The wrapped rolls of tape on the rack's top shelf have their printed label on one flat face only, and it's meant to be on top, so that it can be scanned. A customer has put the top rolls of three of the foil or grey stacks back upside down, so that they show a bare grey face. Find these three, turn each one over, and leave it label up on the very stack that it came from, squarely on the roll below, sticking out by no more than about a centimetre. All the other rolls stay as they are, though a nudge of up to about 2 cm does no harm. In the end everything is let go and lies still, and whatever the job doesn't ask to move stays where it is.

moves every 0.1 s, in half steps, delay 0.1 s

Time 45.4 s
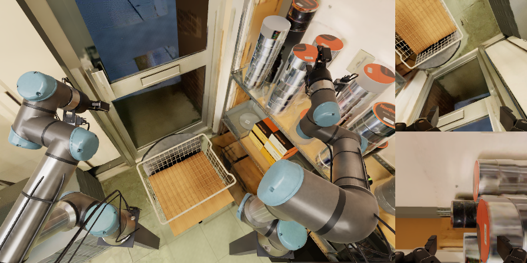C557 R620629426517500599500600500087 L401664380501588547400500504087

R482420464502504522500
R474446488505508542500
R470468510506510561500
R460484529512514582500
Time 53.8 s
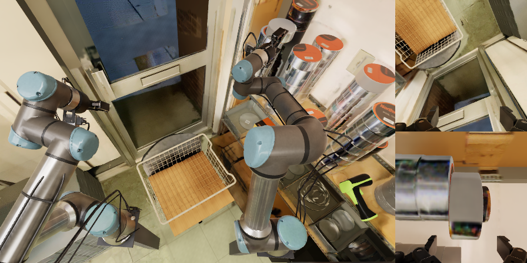C557 R602636463571500571500400500083 L401664380501588547400500504087

R535502546
R535502544
R526502534500500500460
R517502524500500500460
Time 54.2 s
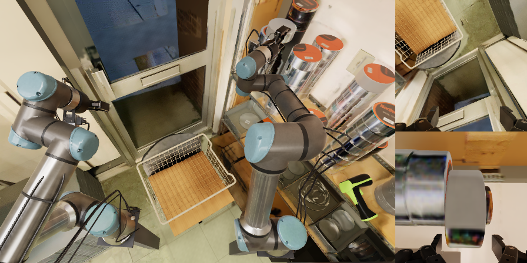C557 R606636468571500571500400500075 L401664380501588547400500504087

R511504516500500500460
R505504509
R502504506500500500460
R501502504500500500460
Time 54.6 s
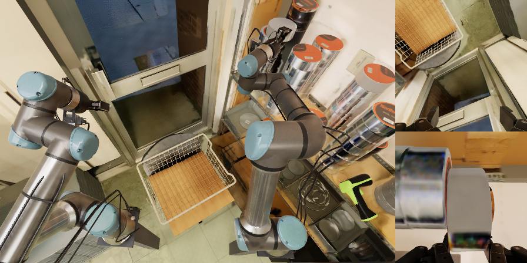C557 R608636470571500571500400500049 L401664380501588547400500504087

R501502502500500500460
R501502502500500500460
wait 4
R500490500
R499478498
R499460498
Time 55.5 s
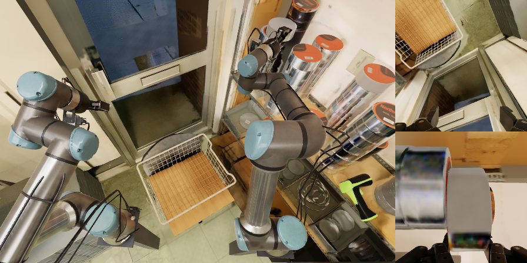C557 R608636470571500571500400500049 L401664380501588547400500504087

R499442498
R496432499485496483490
R492428500473494468490
R486418508452490447490
